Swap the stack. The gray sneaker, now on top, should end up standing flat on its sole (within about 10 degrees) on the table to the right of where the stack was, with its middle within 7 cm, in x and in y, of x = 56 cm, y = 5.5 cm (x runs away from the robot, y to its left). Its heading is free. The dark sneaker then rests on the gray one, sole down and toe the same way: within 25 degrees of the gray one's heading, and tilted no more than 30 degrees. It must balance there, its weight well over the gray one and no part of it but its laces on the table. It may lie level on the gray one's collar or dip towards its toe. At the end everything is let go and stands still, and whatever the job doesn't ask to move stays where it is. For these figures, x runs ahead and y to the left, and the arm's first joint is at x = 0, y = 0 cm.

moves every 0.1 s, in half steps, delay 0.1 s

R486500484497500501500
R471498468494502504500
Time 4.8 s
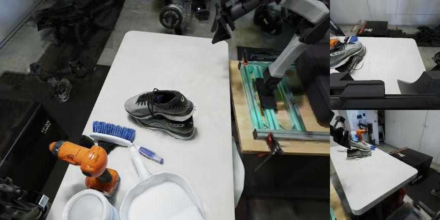C554 R550633438424564506509501600074

R453498447488502505500
R438502435486504506500
R438504442487508504500
R437504443484510505491
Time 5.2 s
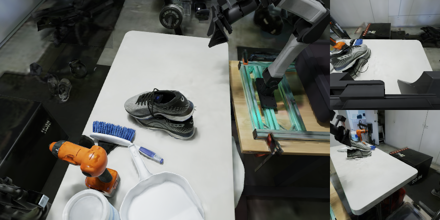C554 R544633429422563501506506600074

R437500443484510505491
R435498438483510507500
R451500455488510505500
R451502455488510505491
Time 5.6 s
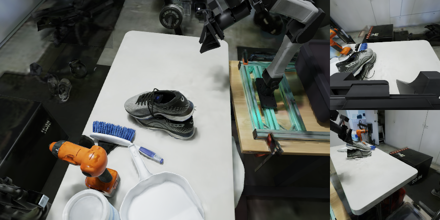C554 R535632419420560498508514599066

R447502453488510505492
R436500441486508506500
R449504454488506505500
R450508452487508503492
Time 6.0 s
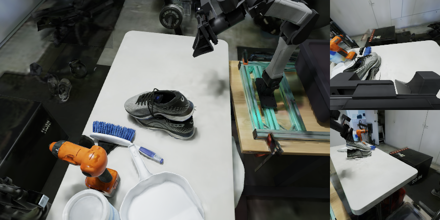C554 R528631410418557495509520598058

R446506451487510503492
R436502436486508506500
R452510449489506504500
R453514452488506501500
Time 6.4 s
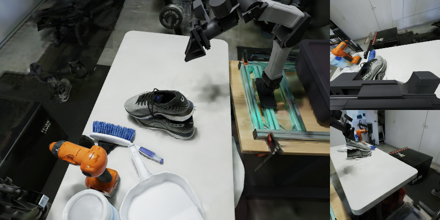C554 R520631402416554493509527596051

R448510452487508503500
R439504443487508504500
R455512451490506502500
R460516455491506500500
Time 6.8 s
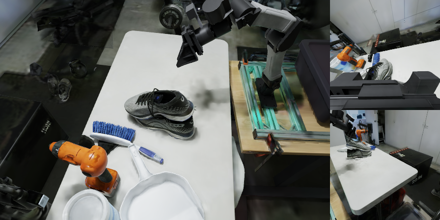C554 R512630393414551491510533594050

R464518464492508498500
R463514466491508500500
R471520470495506497500
R478526473496504494500
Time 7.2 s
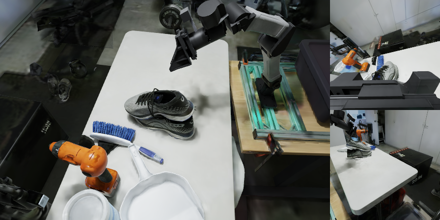C554 R506629387412547490510539592050

R484526483499504493500
R488532487500504491500
R493536487501504489500
R491536487501504489500
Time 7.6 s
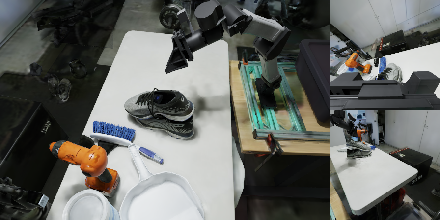C554 R503627384411545489510542590050

R490536484501502489500
R490538484501502489500
R495540488504502488500
R499540493504502488500
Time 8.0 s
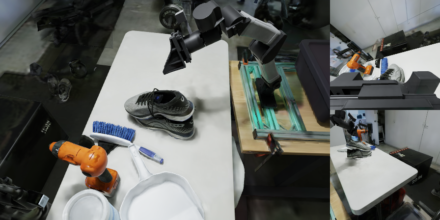C554 R501627382411543488509544589050

R502540496504502488500
R501538498504504488500
R501538498505504489500
R501530498504502491500
